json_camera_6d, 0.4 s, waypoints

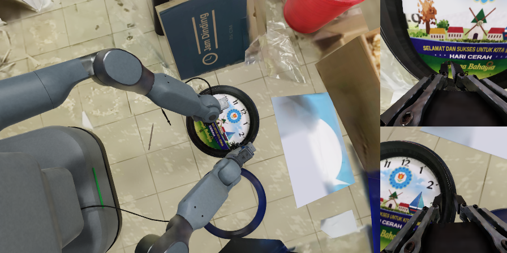R 250 93 1095, 40 -24 89, 62 78 -7, 27. L 64 -39 1114, 1 8 100, 42 91 -8, 9. Camera 1138, 0 -8 -100
{"right": {"position": [0.250, 0.093, 1.095], "rotation": [0.674, -0.581, -0.456, 0.624, 0.778, -0.069], "gripper": 0.027}, "left": {"position": [0.064, -0.039, 1.114], "rotation": [0.909, -0.415, 0.028, 0.416, 0.906, -0.077], "gripper": 0.009}}

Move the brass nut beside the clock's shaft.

{"right": {"position": [0.249, 0.091, 1.095], "rotation": [0.675, -0.577, -0.461, 0.624, 0.779, -0.062], "gripper": 0.000}, "left": {"position": [0.062, -0.038, 1.107], "rotation": [0.908, -0.418, 0.031, 0.419, 0.905, -0.077], "gripper": 0.000}}
